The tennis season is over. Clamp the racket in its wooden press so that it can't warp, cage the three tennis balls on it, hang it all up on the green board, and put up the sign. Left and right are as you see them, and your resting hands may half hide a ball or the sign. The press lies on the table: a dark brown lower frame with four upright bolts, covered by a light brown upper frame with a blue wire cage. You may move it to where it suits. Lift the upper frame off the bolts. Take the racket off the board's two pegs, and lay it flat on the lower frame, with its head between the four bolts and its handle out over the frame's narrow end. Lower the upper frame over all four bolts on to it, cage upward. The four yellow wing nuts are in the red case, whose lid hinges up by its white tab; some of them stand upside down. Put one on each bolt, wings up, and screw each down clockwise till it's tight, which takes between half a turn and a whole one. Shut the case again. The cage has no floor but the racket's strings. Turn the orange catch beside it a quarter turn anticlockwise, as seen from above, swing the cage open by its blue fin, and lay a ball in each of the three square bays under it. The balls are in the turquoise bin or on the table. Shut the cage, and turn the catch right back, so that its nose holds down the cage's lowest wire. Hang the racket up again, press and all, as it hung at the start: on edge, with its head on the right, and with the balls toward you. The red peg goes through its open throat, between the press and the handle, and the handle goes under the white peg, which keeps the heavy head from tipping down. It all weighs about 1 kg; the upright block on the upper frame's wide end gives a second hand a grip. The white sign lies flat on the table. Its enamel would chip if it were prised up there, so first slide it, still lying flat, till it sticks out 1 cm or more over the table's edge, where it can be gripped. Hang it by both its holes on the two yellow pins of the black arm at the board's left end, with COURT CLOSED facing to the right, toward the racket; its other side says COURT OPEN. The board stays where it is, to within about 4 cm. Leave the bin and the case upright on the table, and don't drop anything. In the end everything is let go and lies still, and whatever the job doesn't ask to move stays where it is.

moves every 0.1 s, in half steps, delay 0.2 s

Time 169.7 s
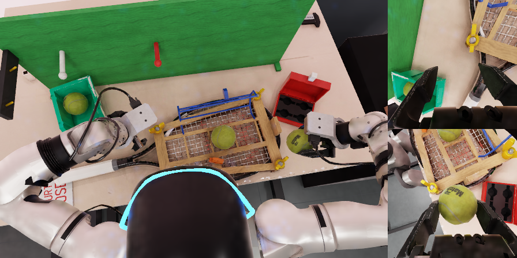C571 R569656292447585504517505598059e582596251 L462657304508590543554532422071e431602260

R428470513502484512490 L415494534505484521500
R448478510503488508490 L436498524504486515500
R442484513505486511490 L436498524504488515495
R433488520504484513490 L428500529506488517495
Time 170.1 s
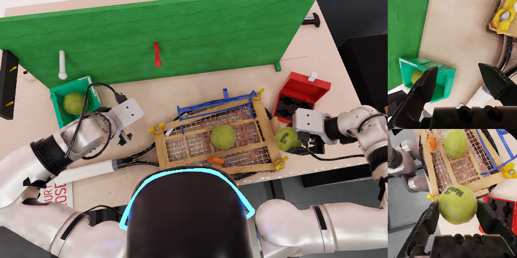C571 R561653293443582500510507599059e582596252 L451657307497590544557538427070e431603259

R420486524506480515490 L413500535506486519500
R441486519507488511490 L436498526506490515500
R440494525509486511490 L440496527506490513500
R429502533508482513490 L438496526504490513500
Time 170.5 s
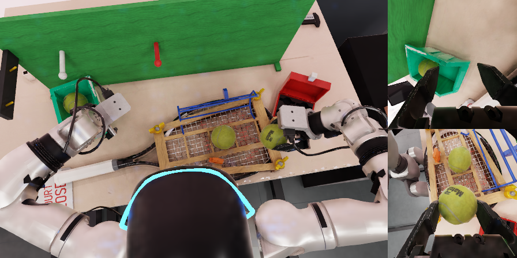C571 R552653295439579496501506600059e581597256 L441658311487589544557543430066e430603258

R421504538510478515490 L432496530504490513500
R441498535510486513490 L448496526505492511500
R465490522509494509490 L453496524505494511500
R482486514505498507490e502510502 L455496523505496509500
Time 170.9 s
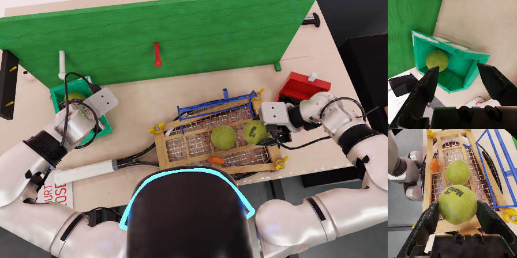C571 R541656299436576491490504599059e580600262 L431659314479587544558547434066e431603259

R487486508505498505490e502508498 L455496521507496509500
R487482510507496505490 L461496519507496507500
R486480512510496503490 L468498514505496507500
R489486507506496503490 L474498513503496506500
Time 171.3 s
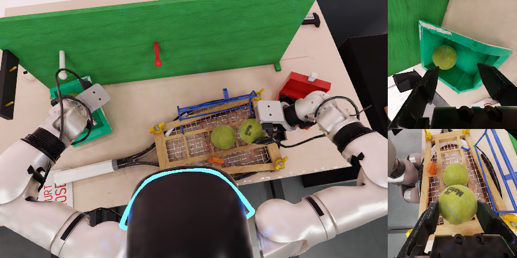C571 R541655300434575492491503600059e580602263 L425659317475586545558551436066e431603260

R492492503 L474498511501496506500
R496494503 L477498509
R498498502 L475498509
L477496509503498504500
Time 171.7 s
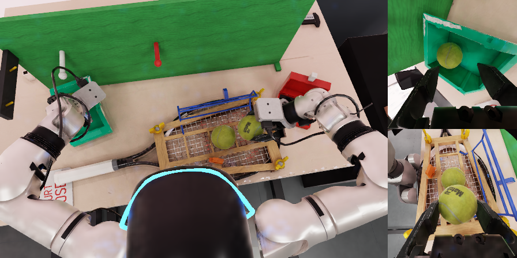C571 R540654301434575493490501599059e580601263 L422659318472585544558552437066e431604260

L483496508503498504500
L489498505
L492498503
L492498503
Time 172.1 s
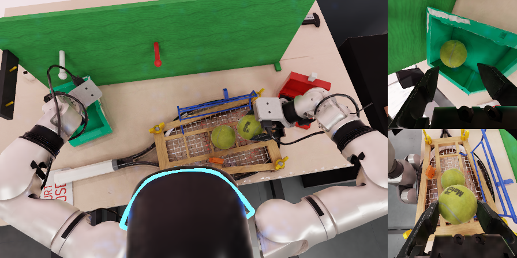C571 R539654301434574493490501599059e580601263 L421659319472585545558552437066e431604260

L492498503
L494498503
L496498501
hold
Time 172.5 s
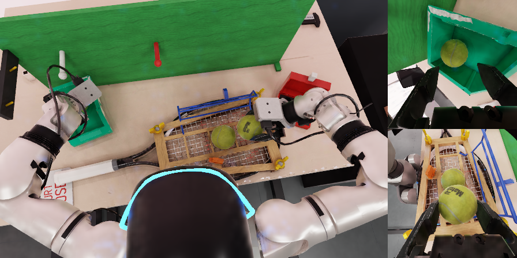C571 R539654301434574493490501599059e580602263 L420659319471584545557553438066e431604261

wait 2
R502522500 L493516509
R504544502498500498490 L488534519
R504556502 L483540526
R504554502 L483538526
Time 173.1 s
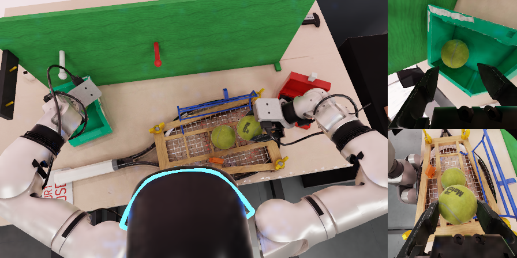C571 R539657301433574492489502599059e579603264 L419662321471584545557553437066e432606262

R506536501 L479534524
R504520500 L479534522
R504508500 L486528512
R502504498 L492520503
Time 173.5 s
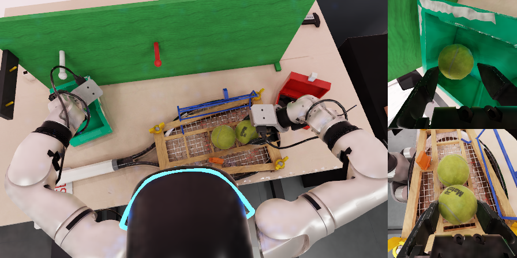C571 R540664301434575492489502599059e579606266 L416668326470583547557555439066e435610266

R502502498500500500517 L498512498
R502502498500500500517 L500508496
R502502498500500500512 L501506494
R502504498 L503506494
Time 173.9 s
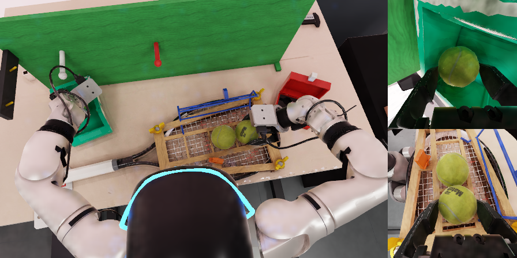C571 R540664301434575492489501599073e579607266 L415670327470583547557555439066e436613267

L503506494
L502506496
L502504496
R510472501 L502504496498500500483
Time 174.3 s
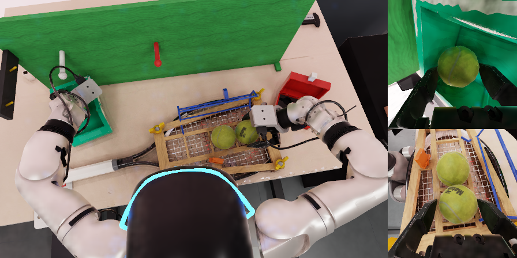C571 R540665301434575492489501599075e579606266 L415670327470583546557555439066e436613267

R520446501 L502504496498500500483
R524432505500504502500 L502504496498500498488
R519432510500508504500 L502504498498500498491
R521452523500522504500 L502504498498500498491
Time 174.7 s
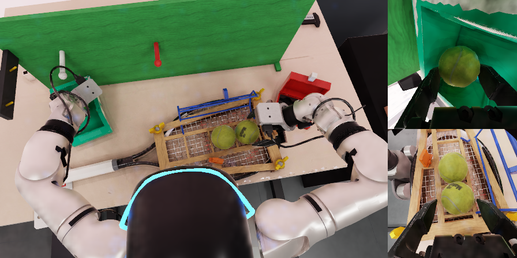C571 R544657302435576493491501600075e579603264 L415670327470583547557555439058e436613267

R526466534500536504500 L500504498498500500491
R533478544500544504500 L504504499
R536478551500546502500 L502502498
R543476558502546502500 L506490497504502500490
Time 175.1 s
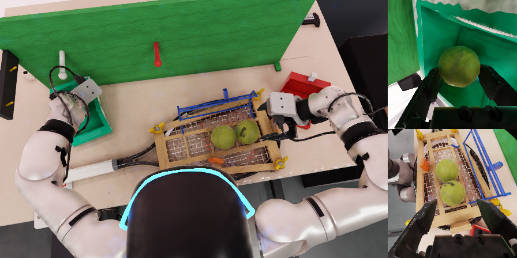C571 R549653305435576502507503600075e580601262 L415670327470583547557555439058e436612267

R549472561502548502500 L509478495512504500490
R554472565502546502500 L515470494516504498490
R554472567502540502500 L516460500522504501490
R547476560502532502500 L510456503524502503490
